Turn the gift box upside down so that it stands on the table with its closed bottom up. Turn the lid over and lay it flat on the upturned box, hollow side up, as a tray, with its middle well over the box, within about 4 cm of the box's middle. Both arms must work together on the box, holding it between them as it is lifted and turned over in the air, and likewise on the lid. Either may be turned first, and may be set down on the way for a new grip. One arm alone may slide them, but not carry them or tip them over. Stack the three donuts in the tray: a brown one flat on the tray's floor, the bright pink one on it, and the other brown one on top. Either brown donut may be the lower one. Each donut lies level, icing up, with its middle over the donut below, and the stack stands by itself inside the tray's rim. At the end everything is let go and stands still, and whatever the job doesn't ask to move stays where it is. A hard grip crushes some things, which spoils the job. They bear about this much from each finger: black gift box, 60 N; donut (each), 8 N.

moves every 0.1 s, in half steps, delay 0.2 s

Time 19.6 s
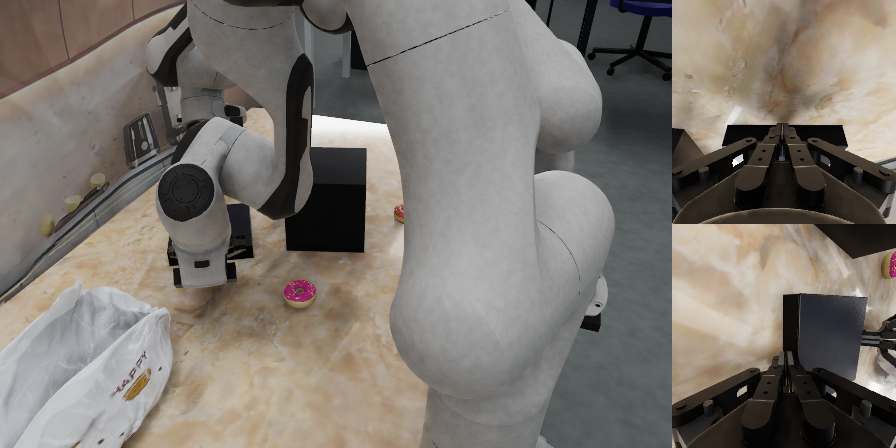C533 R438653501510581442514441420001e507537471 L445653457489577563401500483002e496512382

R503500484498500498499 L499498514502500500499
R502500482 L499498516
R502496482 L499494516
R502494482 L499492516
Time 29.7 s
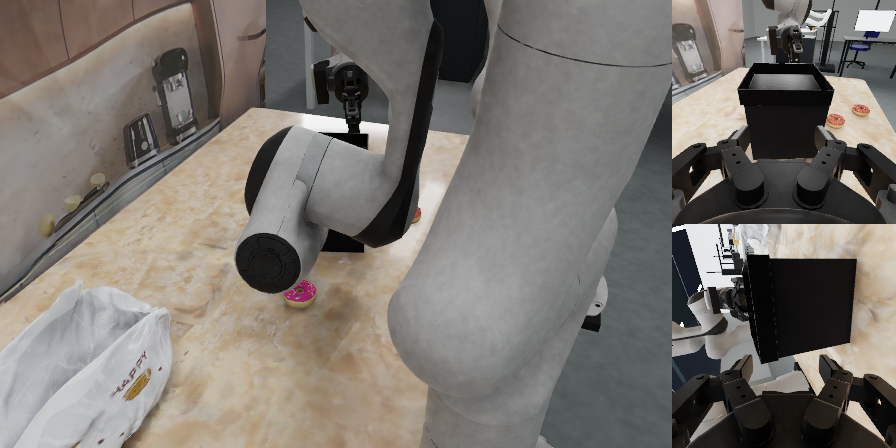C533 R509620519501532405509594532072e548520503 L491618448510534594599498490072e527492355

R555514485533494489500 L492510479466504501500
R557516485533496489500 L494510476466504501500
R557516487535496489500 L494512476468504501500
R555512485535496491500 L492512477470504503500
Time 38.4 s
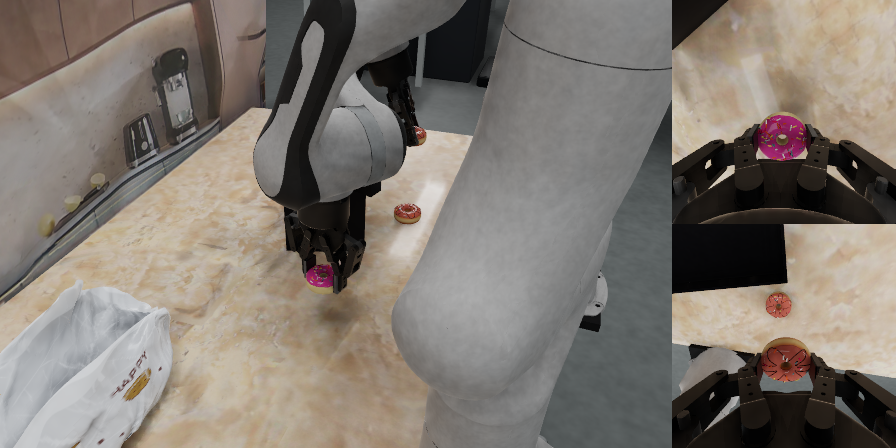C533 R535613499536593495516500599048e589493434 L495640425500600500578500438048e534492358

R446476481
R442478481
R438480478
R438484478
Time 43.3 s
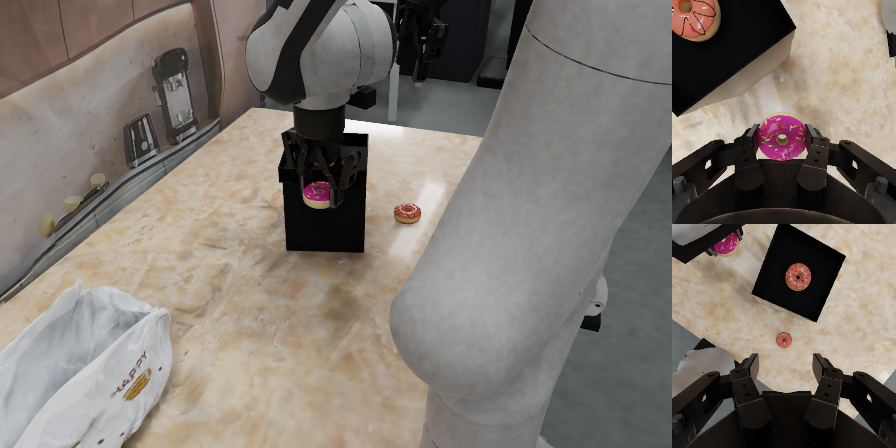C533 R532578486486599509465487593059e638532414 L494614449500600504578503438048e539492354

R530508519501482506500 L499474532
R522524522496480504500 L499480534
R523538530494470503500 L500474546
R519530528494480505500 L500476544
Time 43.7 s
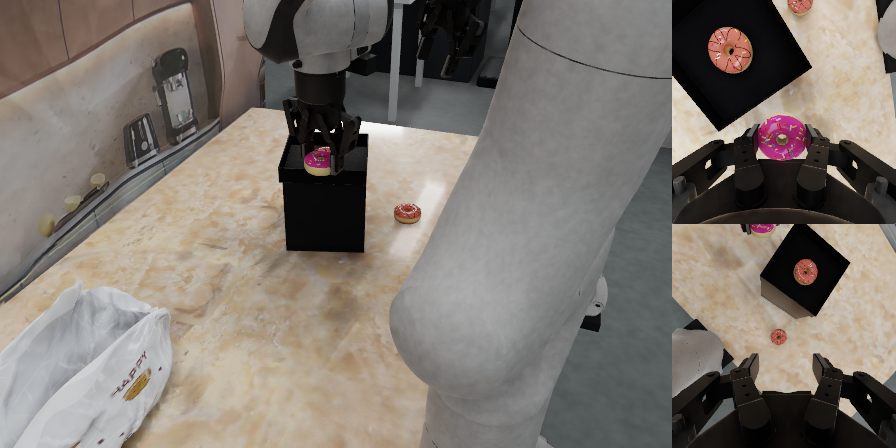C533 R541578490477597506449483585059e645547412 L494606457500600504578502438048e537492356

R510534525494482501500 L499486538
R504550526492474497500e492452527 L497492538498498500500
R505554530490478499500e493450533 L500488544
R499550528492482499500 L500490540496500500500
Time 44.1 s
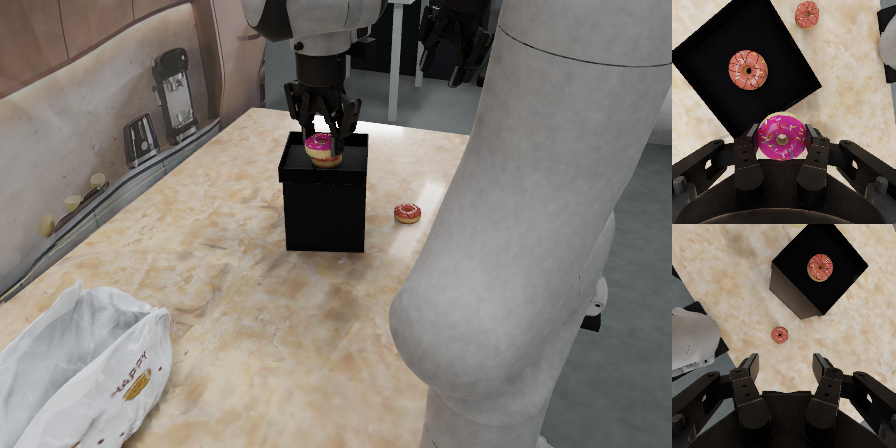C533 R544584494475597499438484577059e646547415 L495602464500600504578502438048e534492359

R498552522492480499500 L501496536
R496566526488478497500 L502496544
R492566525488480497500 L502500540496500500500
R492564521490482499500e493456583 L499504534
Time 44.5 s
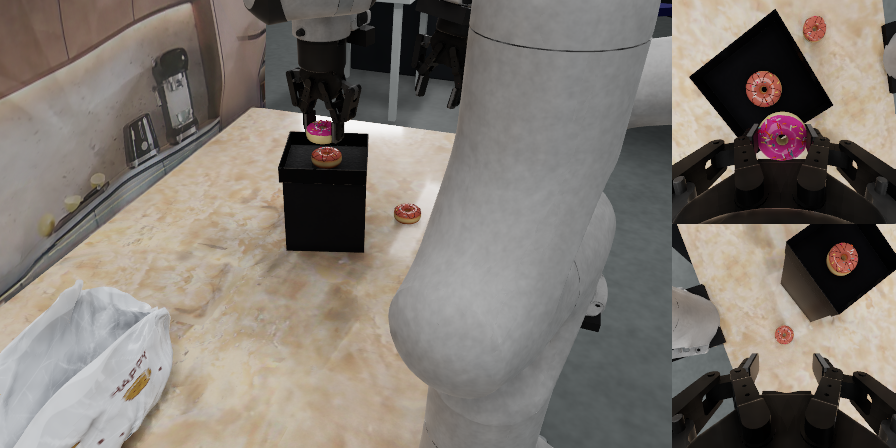C533 R545596499478597488426491566059e645536423 L495600473500600503578502438048e528494365

R492566519490484499500e491466583 L501506534
R495540512494490501500 L500504522
R495540510494492501500 L499508516
R495554507494488501500 L500510518
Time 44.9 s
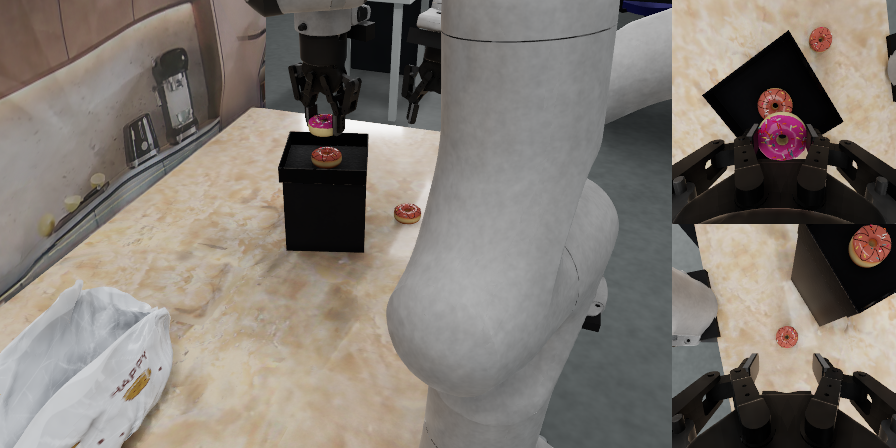C533 R543611503482596477417497555059e643525440 L495601481501600502578500438048e522497371

R492578505490486499500 L500516526498498500500
R489546507496492498500 L500510518
R492540505496494500500e497502553 L497512510
R498554498496494502500e503510552 L499514508
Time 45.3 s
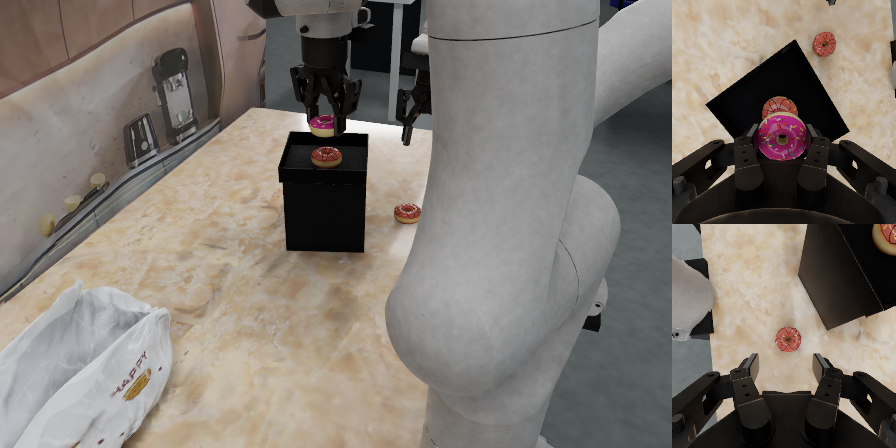C533 R542622503484594471413500549059e639520450 L496603484501600501578500438048e520498374

R491564493494492503500 L501520510
R488552495498494500500 L499520510
R494542499500496500500 L497514506
R498538496e501512532 L496512504
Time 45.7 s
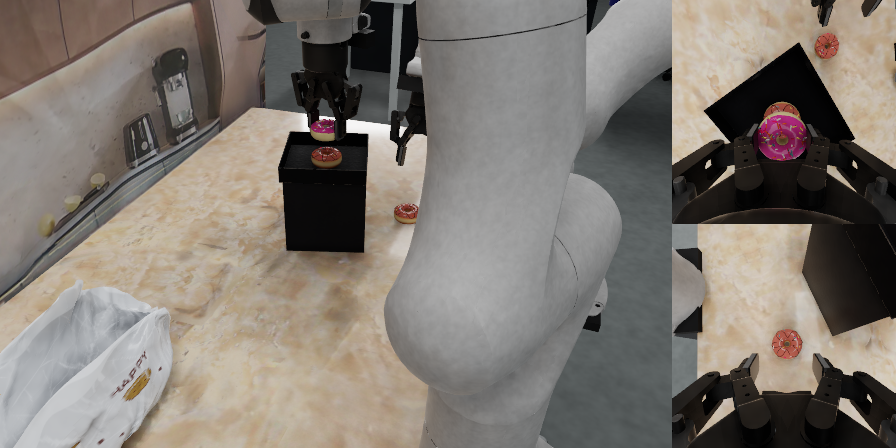C533 R539633502485593467410501544059e637520462 L496606487501600500579499438048e518500376

R497528494e510522527 L500512504
R498520496498500500500 L498516502
R500514498 L498518502
R500512502 L498520502
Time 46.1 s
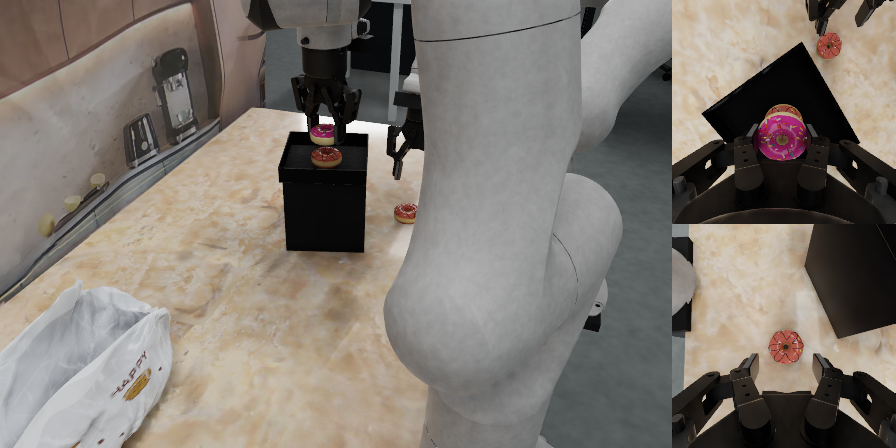C533 R538639501485593467409500542059e636520468 L496608487501600500579499438048e517500378

R500512500502498500500e505510510 L498518502
R502510500e511516507 L498512500
R500506500 L498512500
R502504502 L498516502
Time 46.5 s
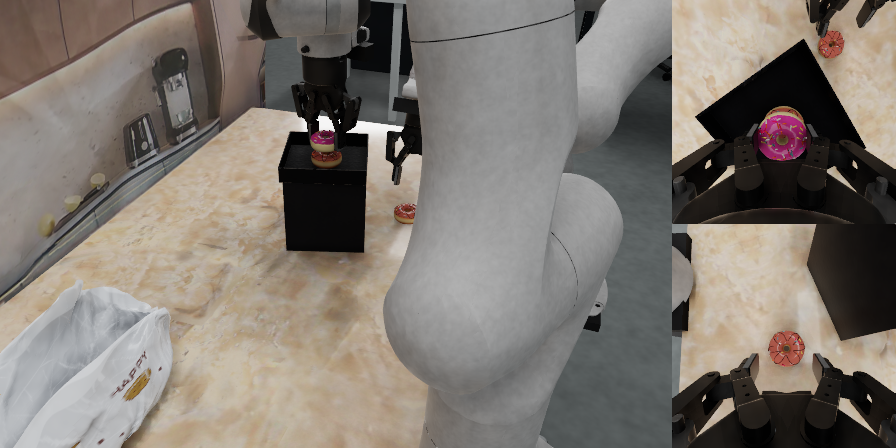C533 R538642500485593466409500541059e635521471 L496611487501600500579499438048e516501379

R502502502 L498516502
L498508502
R502502504
R502502504
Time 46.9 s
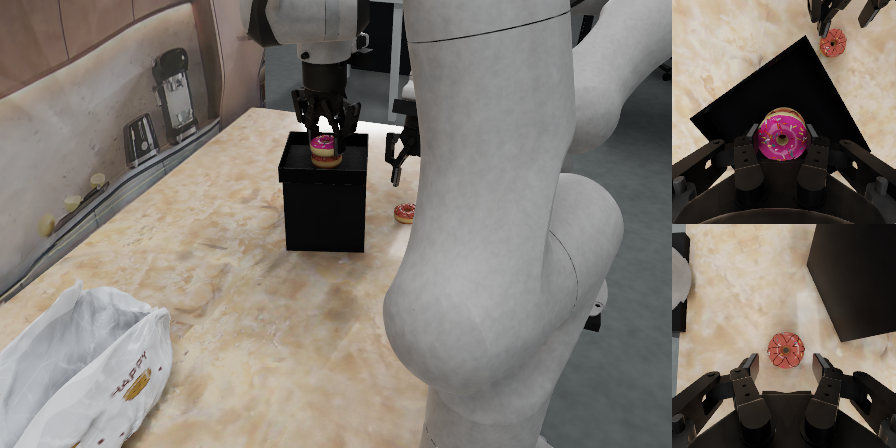C533 R538642500485593466409500541059e636523472 L496613487501600500579499438048e515502379

hold
hold
hold
hold
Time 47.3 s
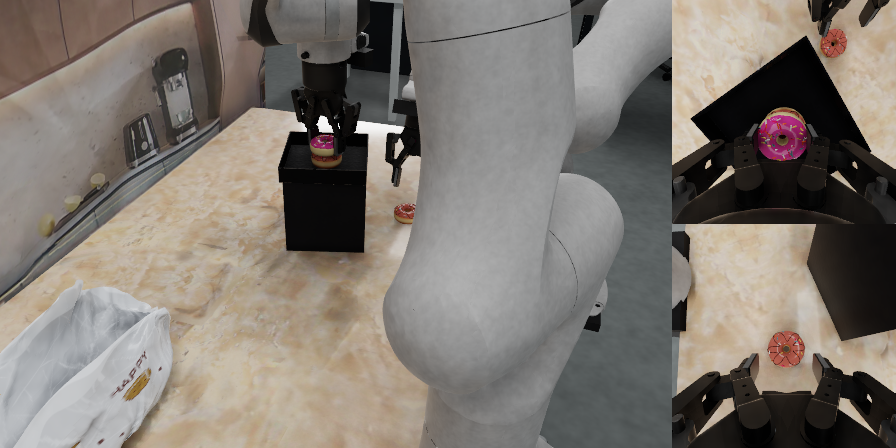C533 R538643500485593466409500541059e636522472 L496613487501600501579500438048e515502379

hold
hold
R495518494500500500513 L500502500498500500511
R491534489500500500513 L500500500498500500511
R486552481500500500511 L500490500500500500508
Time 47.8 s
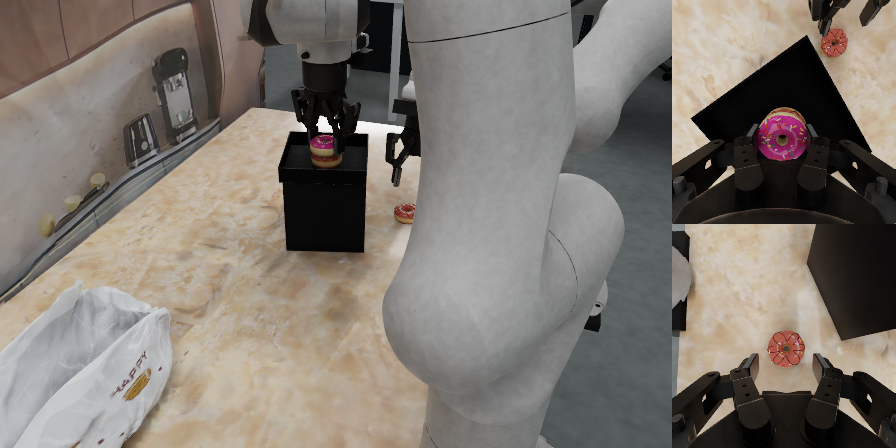C533 R538643500485593466409500541060e636522473 L496613487500600500579500438049e516502379

R486558479 L500478500
R493546485e490520545 L502464498
R495528492e503524528 L502456498
R498508500 L492458475
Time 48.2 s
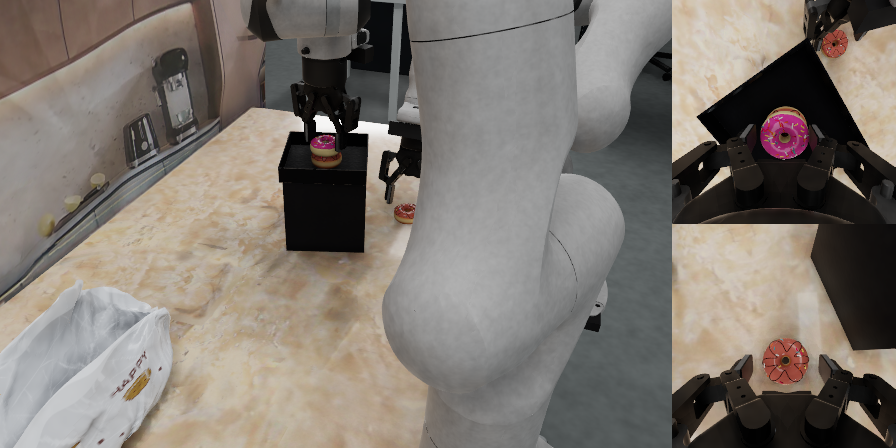C533 R536653496485593466409500541072e631522482 L495611487500600501579501439059e517501378

L483464447
L483476445
L485484447
L485490445
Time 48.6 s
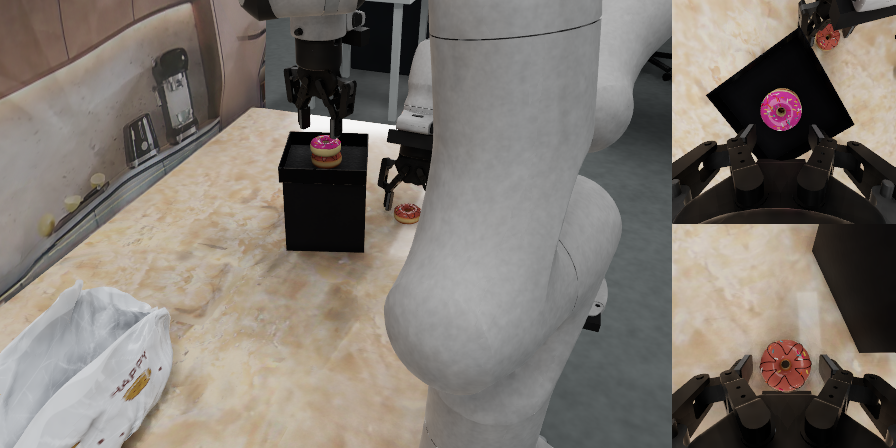C533 R536656496485593466409500541072e631524485 L492602481500600500579500439059e521498373

L476490436
Re514514499 L476486436
Re516516499 L482488437
L480490438
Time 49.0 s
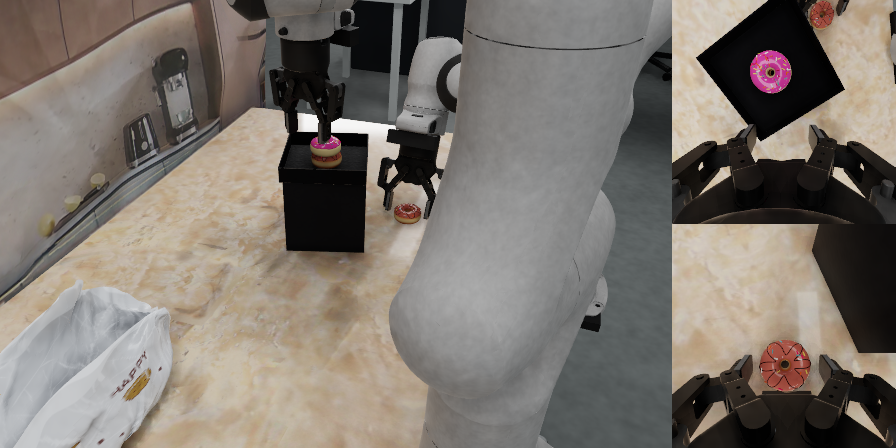C533 R536655496485593466409500541072e631525485 L488599469500600500579500439059e527494364

L476488436
L478488438
L483490441
L491492465
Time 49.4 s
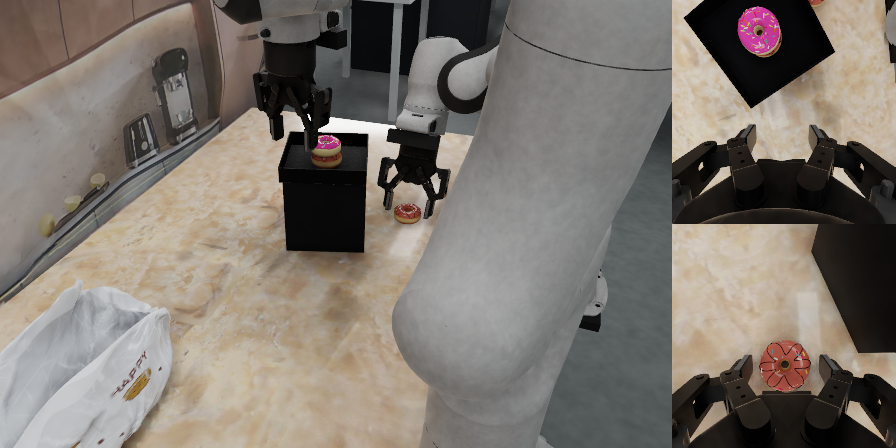C533 R536655496485593466409500541072e633526484 L483597457500600500579500439059e534492357

L494494474
Re512514499 L494496474
Re514516499 L491494467
L493494472
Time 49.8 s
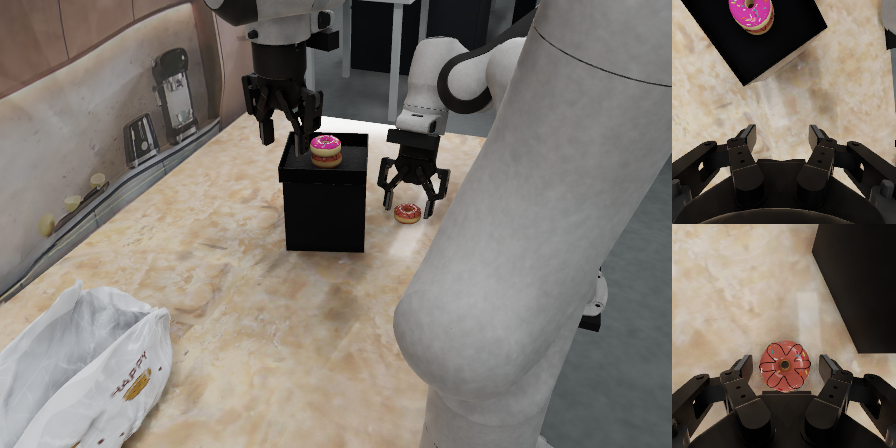C533 R536655496485593466409500541072e633526485 L480595450500600500579500438059e538491353

L496496482
L497498484
L497498484
L499496484
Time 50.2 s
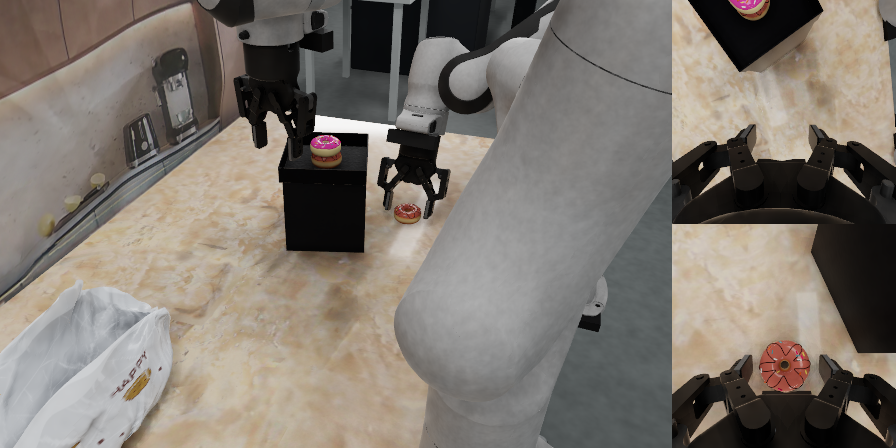C533 R536655496485593466409500542072e635528484 L478594444500600500579500439059e541491350

L499496486
Re510512499 L499498486
Re510512499 L499500492
hold
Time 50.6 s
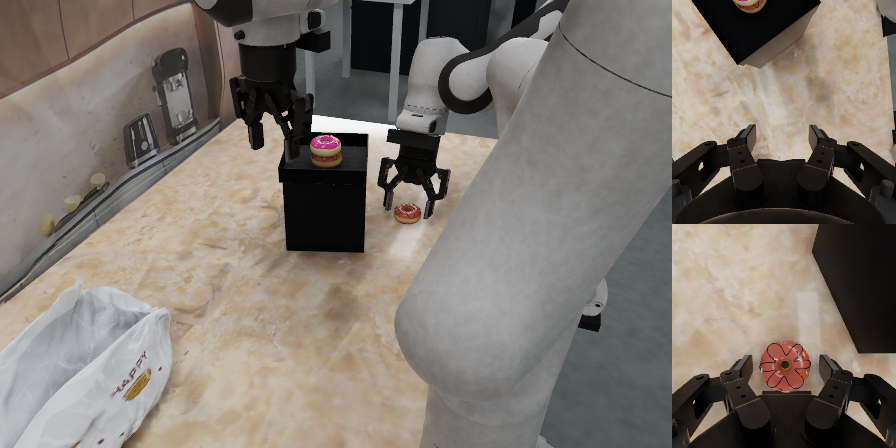C533 R536655496485593466409500541072e635528484 L477593441500600500579500439059e543491348

hold
hold
hold
hold
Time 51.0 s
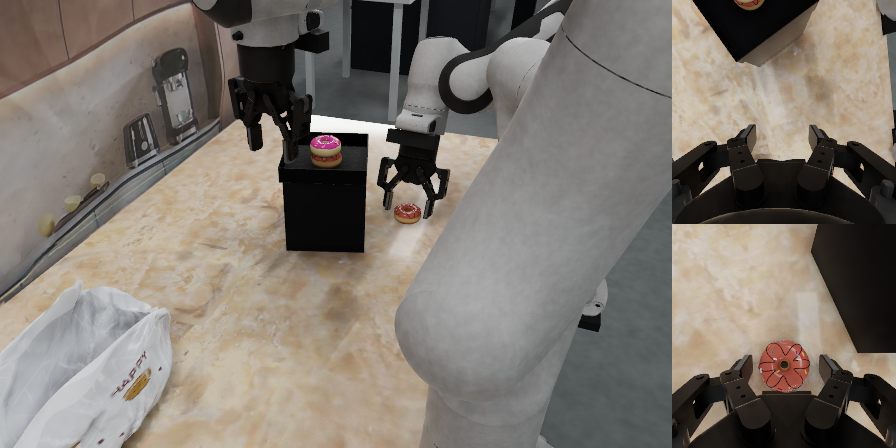C533 R536655496485593466409500541072e636530484 L477593441500600500579500438059e543491348

hold
hold
R500500498500500500476
R500500500500500500476
R500500500500500500479
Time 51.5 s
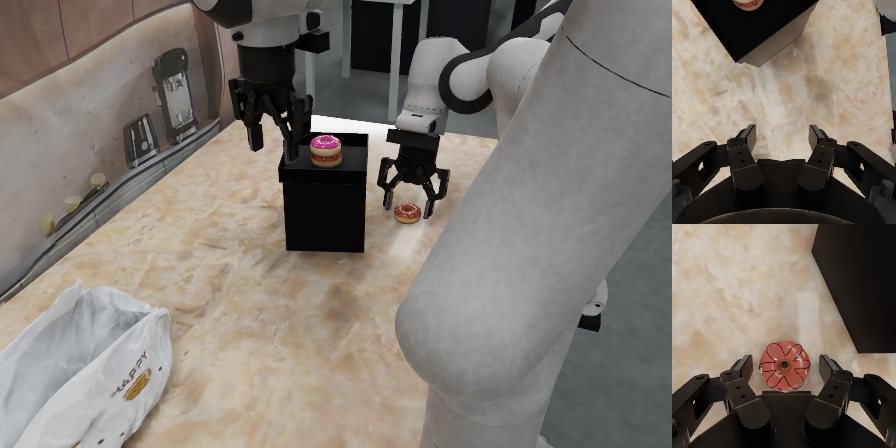C533 R536655496485593466409500541071e636530484 L477593441500600500579500438059e543491348

R500500500500502500489
R500488500
R498476500e516506478
R500480498e514506481
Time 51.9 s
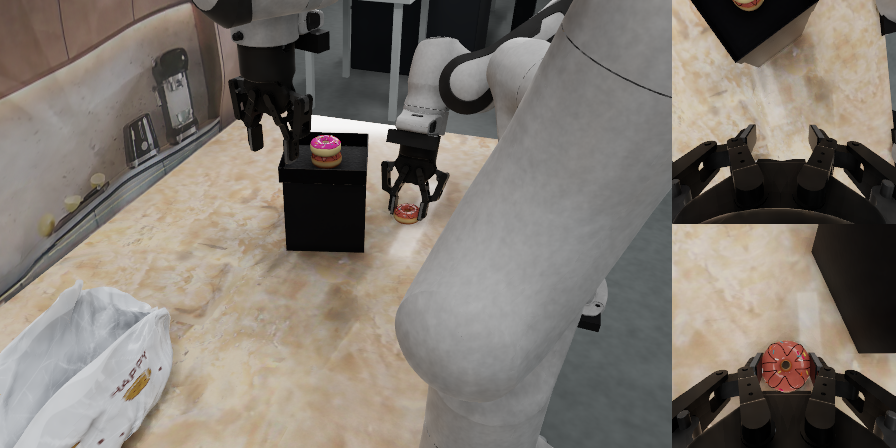C533 R536655496485593466409500542048e636530484 L477593441500600500579500438059e543491348

R500492498
hold
hold
hold
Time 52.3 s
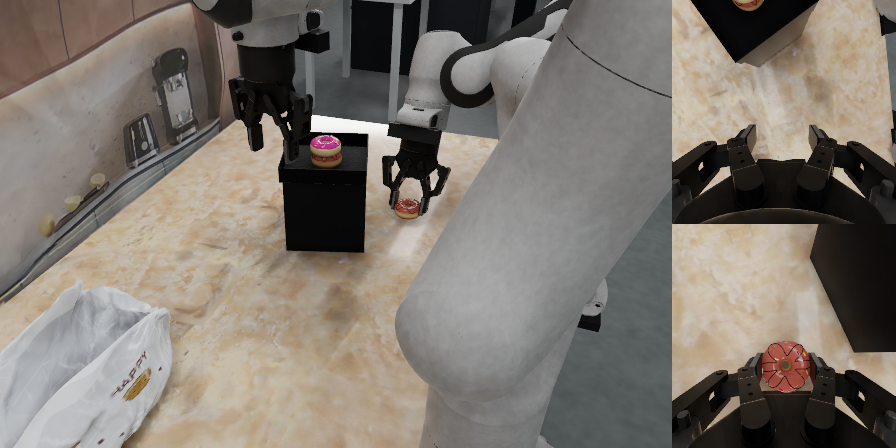C533 R536652496485593467409500542048e638530481 L477593441500600500579500438059e543491348

hold
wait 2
R501480510
R504458520
R509430531
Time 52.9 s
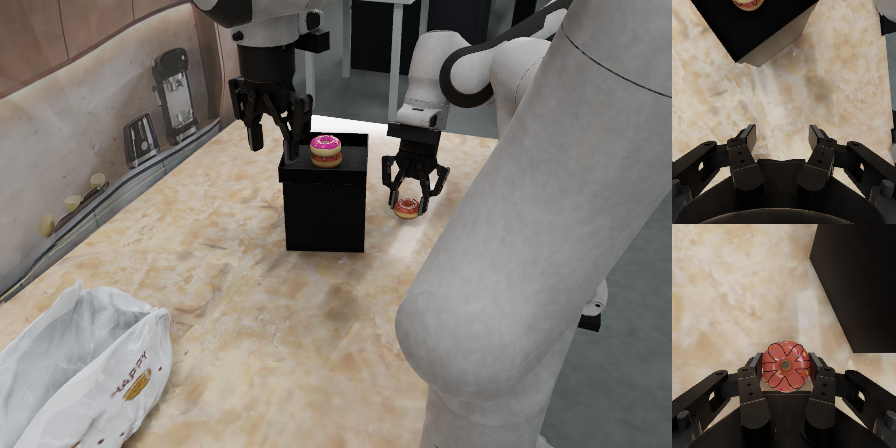C533 R535652496485593466409500542048e638530480 L477593441500600500579500438059e543491348

R511416535
R505402536500504500500e531516445
R501394532500508500500e528520453
R487392515500514498500
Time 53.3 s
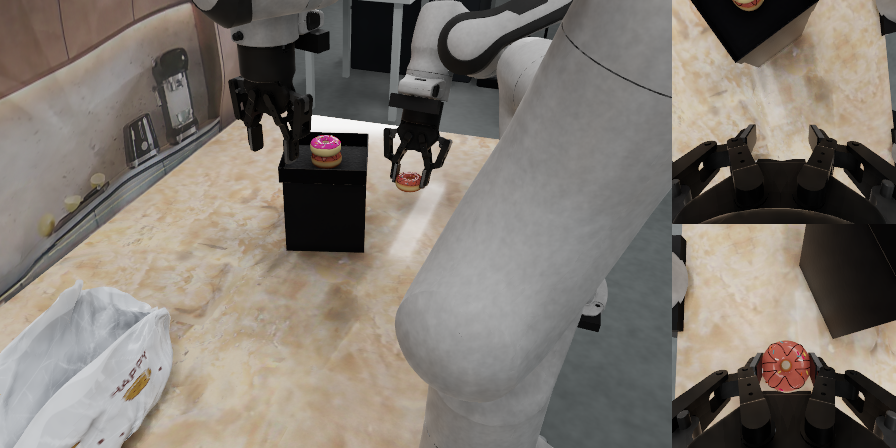C533 R536640502484593467409500542048e641530473 L477593441500600500579500438059e543491348

R478394502502518498500
R456406478502522498500
R443416465502526498500
R442444461500522498500
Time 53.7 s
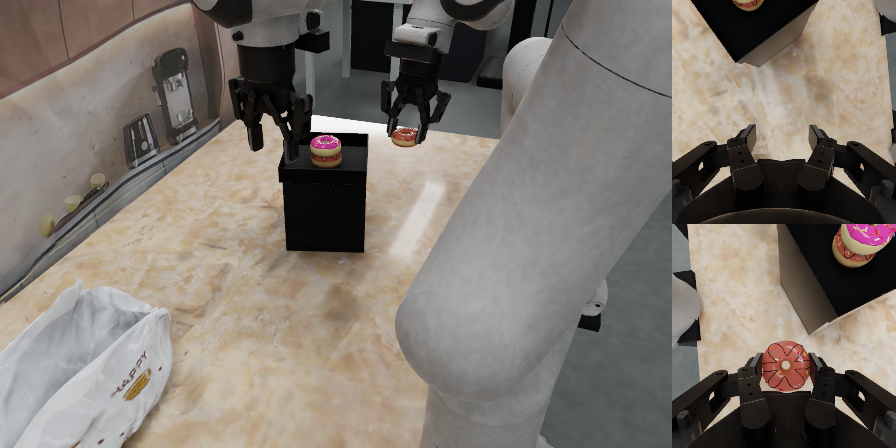C533 R532616506480593469415500553048e645532465 L477593441500600500579500438059e543491348

R445462465502518498500
R447472469500516498500e486490525
R468482481502510498500e493496517
R464488479500510500500
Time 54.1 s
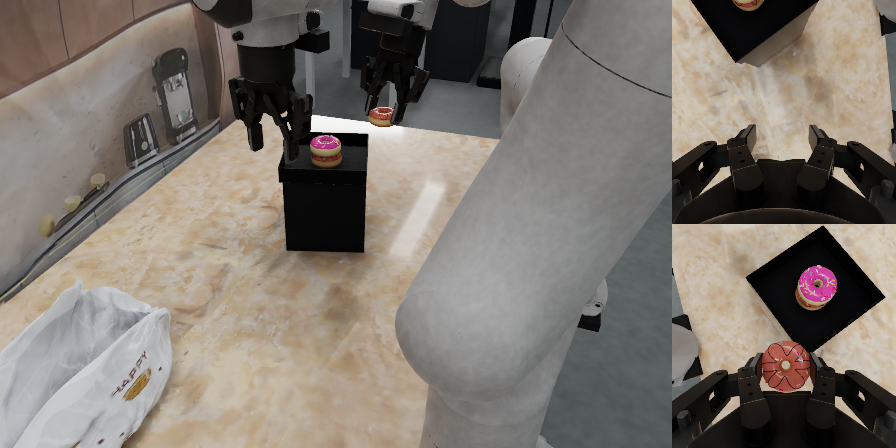C533 R520604499476593473425500566048e644530467 L477593441500600500579500438059e543491348

R454488476500516502500
R437484466500518500500
R460492478502512498500
R460496484500512500500
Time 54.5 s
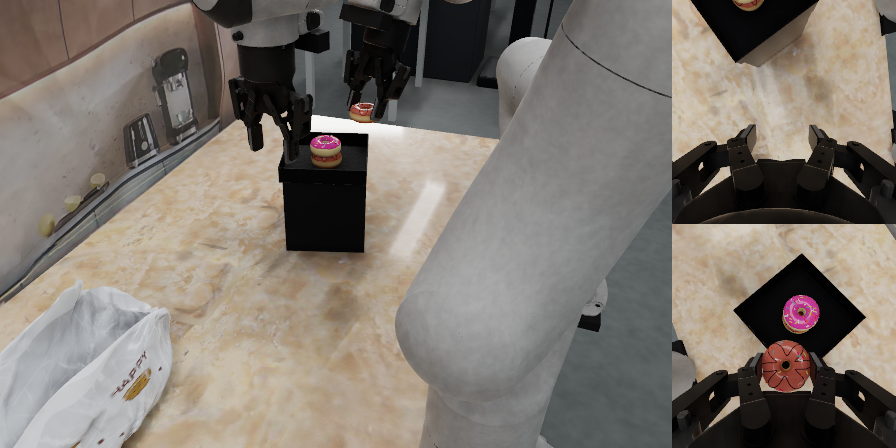C533 R512601495473593475431500572048e642529470 L477593441500600500579500438059e543491348

R456500482498518502500
R448502475500518500500
R456504478502514498500
R479500492500508500500e485490511
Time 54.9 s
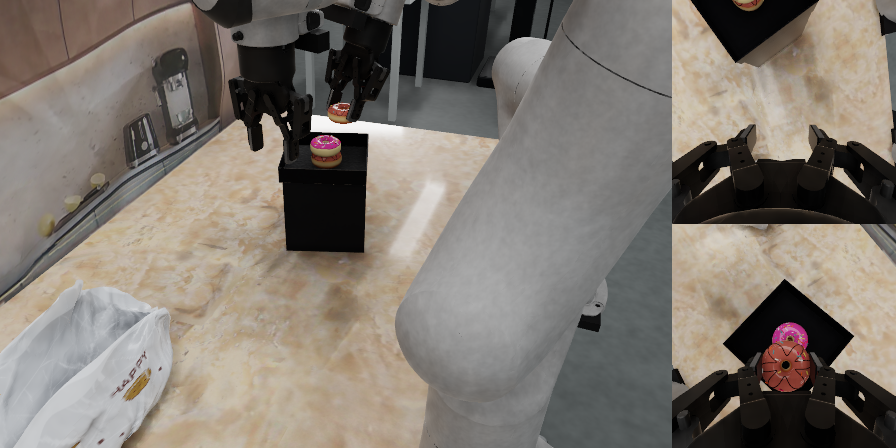C533 R501599489470593477440500580048e635523475 L477593441500600500579500438059e543491348

R494512499e495500509
R496522498500504500500
R491526495500506500500
R492522497
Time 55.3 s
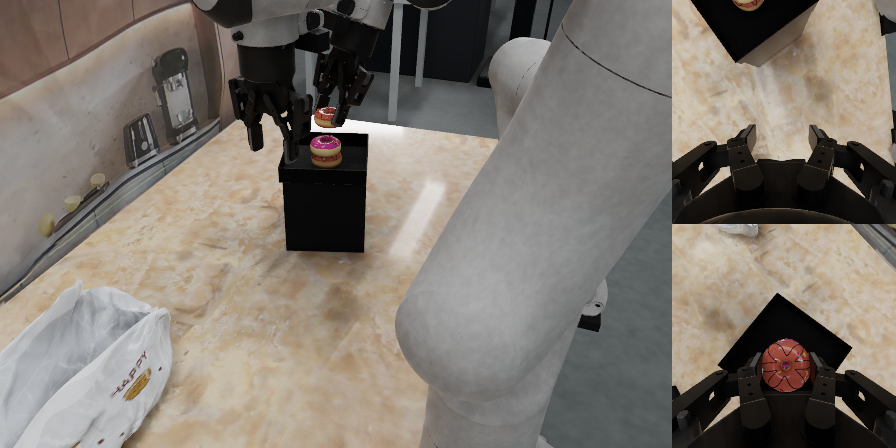C533 R496600487469593479445501584048e630519477 L477593441500600500579500438059e543491348

R494518501502504500500
R494514501
R498516498e495500509
R500518500e497502510
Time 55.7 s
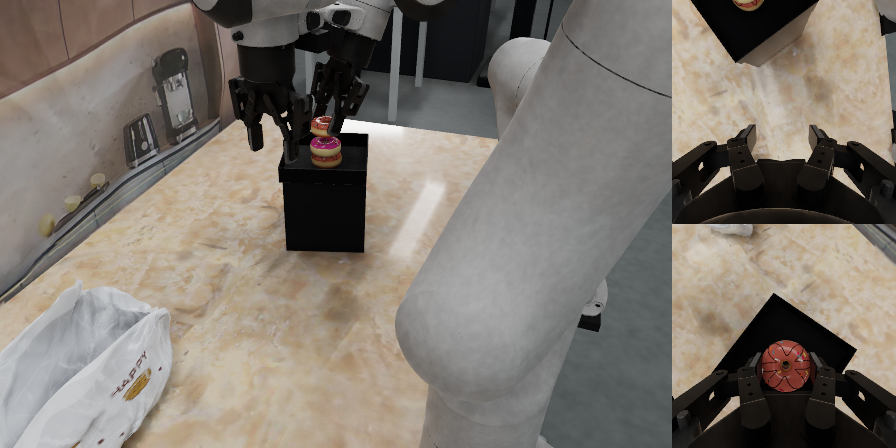C533 R495604486468593479448501585048e628517478 L477593441500600500579500438059e543491348

R500514502
R500506500
hold
hold
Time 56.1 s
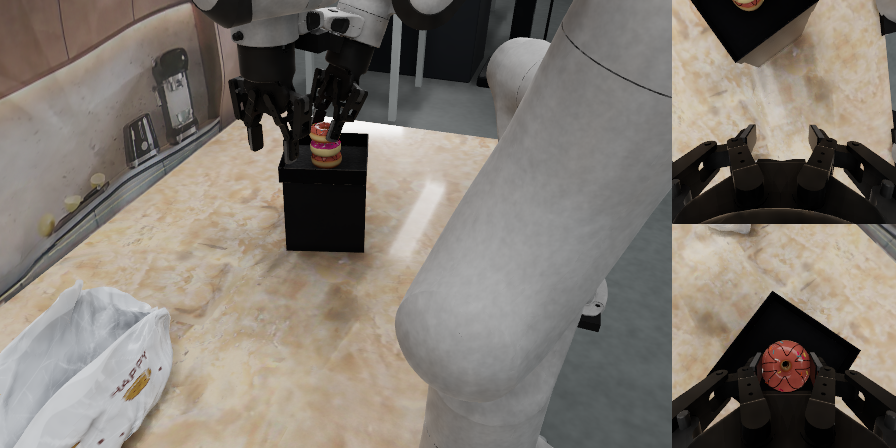C533 R494606486468593480448501585048e627517479 L477593441500600500579500438059e543491348

hold
hold
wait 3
R500500500500500500511
R500500500500500500511
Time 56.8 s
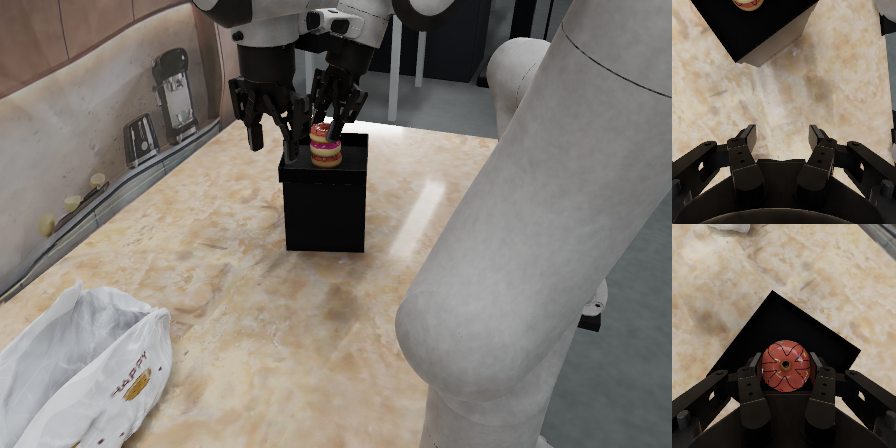C533 R494607486468593480448500585048e627516479 L477593441500600500579500438059e543491348

R500488500500500500508
R500478500
R502460500
R504452500
